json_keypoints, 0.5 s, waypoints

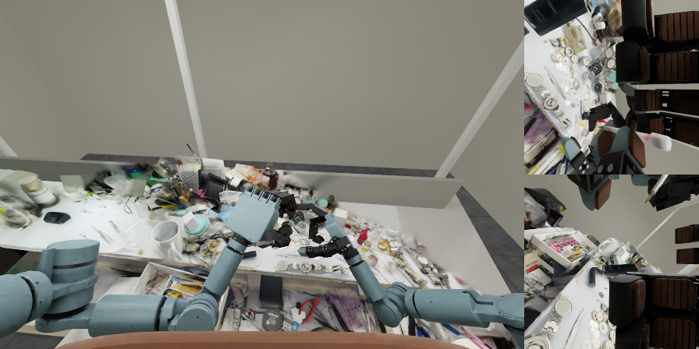R 423 -99 186, -17 89 -42, -96 -24 -12, 100, tips -77 -57 119, -103 -168 115, -80 -183 111, -14 -81 61, 5 -92 52. L 423 -68 265, 27 -56 -78, 90 -15 42, 6, tips -70 86 96, -67 101 100, -43 106 96, -12 83 62, 8 92 53. Base. Camera 57 0 704, 78 1 -63, 1 -100 -1
{"right": {"points": [443.1, -206.0, 236.6, 480.7, -84.7, 193.5, 365.4, -113.3, 178.6], "thumb": [-76.9, -56.5, 119.1], "index": [-103.0, -168.1, 115.3], "middle": [-80.0, -182.5, 110.8], "ring": [-14.1, -81.2, 61.1], "little": [5.4, -91.6, 52.0]}, "left": {"points": [390.1, -1.3, 358.9, 434.4, -70.4, 270.4, 410.6, -66.3, 259.3], "thumb": [-70.2, 85.8, 95.9], "index": [-66.9, 101.4, 100.1], "middle": [-42.6, 106.1, 96.3], "ring": [-12.1, 82.9, 62.0], "little": [8.4, 91.7, 53.0]}, "base": [0.0, 0.0, 0.000]}

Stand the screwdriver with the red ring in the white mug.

{"right": {"points": [443.1, -206.1, 236.5, 481.8, -84.5, 193.6, 364.4, -113.6, 178.4], "thumb": [-76.9, -56.7, 119.0], "index": [-102.6, -167.5, 115.5], "middle": [-79.7, -181.9, 111.0], "ring": [-14.1, -81.4, 61.5], "little": [5.4, -91.8, 52.7]}, "left": {"points": [390.0, 1.1, 364.5, 433.8, -67.7, 275.6, 411.1, -63.9, 265.0], "thumb": [-71.0, 85.5, 96.5], "index": [-67.2, 102.3, 100.7], "little": [8.3, 91.6, 52.7]}, "base": [0.0, 0.1, 0.000]}
